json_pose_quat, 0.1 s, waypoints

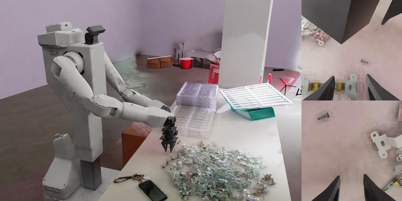R 686 -144 28, 0 -1 -100, 99 -14 0, 31. L 669 -22 29, 36 -63 -69, -87 -50 0, 42. Base. Camera 1059 -1595 912, -30 89 -34, 95 32 0
{"right": {"position": [0.686, -0.144, 0.028], "rotation": [0.003, 0.756, 0.655, -0.001], "gripper": 0.031}, "left": {"position": [0.669, -0.022, 0.029], "rotation": [0.196, 0.795, -0.463, 0.339], "gripper": 0.042}, "base": [0.000, 0.000, 0.000]}

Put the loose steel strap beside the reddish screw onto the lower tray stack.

{"right": {"position": [0.685, -0.145, 0.028], "rotation": [0.006, 0.756, 0.655, 0.003]}, "left": {"rotation": [0.198, 0.796, -0.463, 0.337], "gripper": 0.008}}
